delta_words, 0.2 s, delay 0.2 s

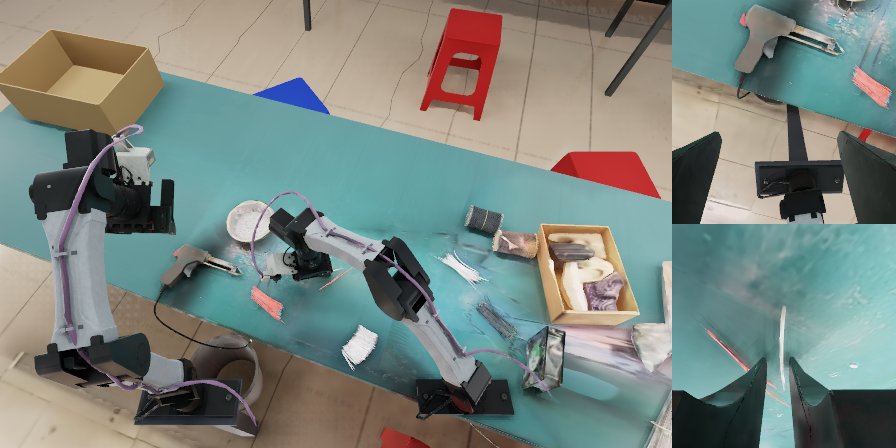R -32 966 445, 1 100 -1, -25 1 97, 16. L -374 673 409, 1 89 46, 100 0 -2, 87. Camera 978, 0 85 53, 100 0 0

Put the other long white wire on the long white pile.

R right 1 down 1 near 1 close 16 L right 0
